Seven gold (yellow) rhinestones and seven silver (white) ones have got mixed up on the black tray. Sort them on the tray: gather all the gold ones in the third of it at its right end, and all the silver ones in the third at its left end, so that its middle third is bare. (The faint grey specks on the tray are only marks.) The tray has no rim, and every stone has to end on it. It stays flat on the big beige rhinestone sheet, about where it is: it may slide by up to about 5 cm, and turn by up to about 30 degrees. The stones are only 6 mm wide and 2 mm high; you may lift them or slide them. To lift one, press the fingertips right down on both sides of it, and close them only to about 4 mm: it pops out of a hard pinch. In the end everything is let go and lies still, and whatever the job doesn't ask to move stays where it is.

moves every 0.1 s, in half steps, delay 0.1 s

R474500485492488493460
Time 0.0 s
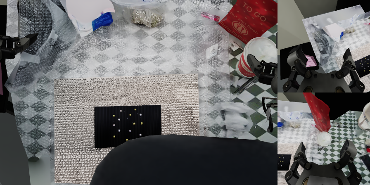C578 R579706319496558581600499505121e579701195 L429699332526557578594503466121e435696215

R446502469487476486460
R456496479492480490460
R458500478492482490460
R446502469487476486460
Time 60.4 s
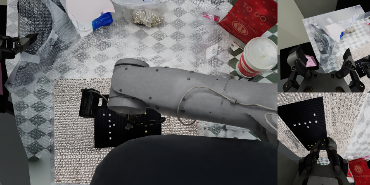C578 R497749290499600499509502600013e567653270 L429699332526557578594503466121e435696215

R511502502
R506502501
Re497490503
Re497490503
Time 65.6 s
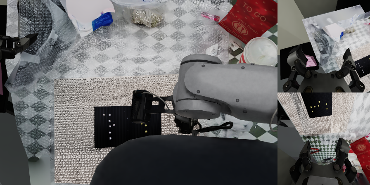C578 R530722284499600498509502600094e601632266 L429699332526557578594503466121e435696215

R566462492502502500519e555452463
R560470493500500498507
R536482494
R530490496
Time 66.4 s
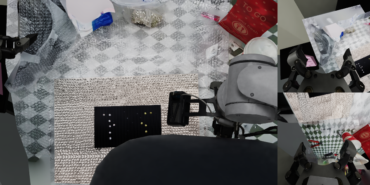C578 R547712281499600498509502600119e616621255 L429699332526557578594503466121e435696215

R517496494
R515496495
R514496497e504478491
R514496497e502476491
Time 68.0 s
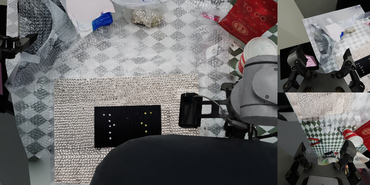C578 R552711280499600498509502600119e619617252 L429699332526557578594503466121e435696215

hold
hold
hold
hold
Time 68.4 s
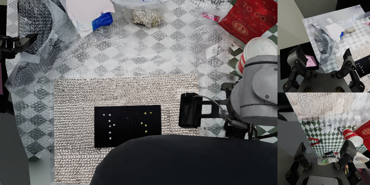C578 R552711280499600498509502600119e619617252 L429699332526557578594503466121e435696215

done
